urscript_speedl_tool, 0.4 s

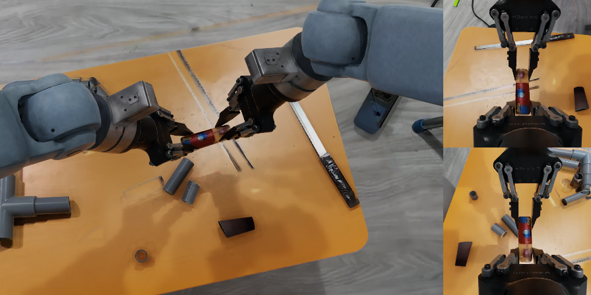R -1 978 314, -50 85 -15, -30 0 96, 22. L -47 982 300, 51 85 15, 30 0 -95, 24. Camera 1084, 0 96 28, 100 0 0

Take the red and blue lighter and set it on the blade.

speedl(in_tool([-0.001, 0.000, 0.003, -0.01, 0.00, -0.01]), a=5) # right
rq_move(255) # right
speedl(in_tool([0.002, 0.002, -0.001, 0.00, 0.00, 0.00]), a=5) # left
rq_move(136) # left
